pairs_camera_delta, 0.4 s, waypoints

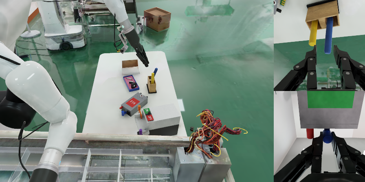R -267 395 402, -1 66 -75, 100 0 -2, 16. L 64 -172 1269, 46 75 46, 18 -59 79, 31. Camera 876, -1 -77 -64

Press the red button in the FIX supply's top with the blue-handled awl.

R: position x=-1 y=+2 z=+1 rotation rx=+0.5 ry=+0.1 rz=+0.1 grip=-16 | L: position x=+6 y=+6 z=+17 rotation rx=+1.7 ry=+6.5 rz=+2.9 grip=+1
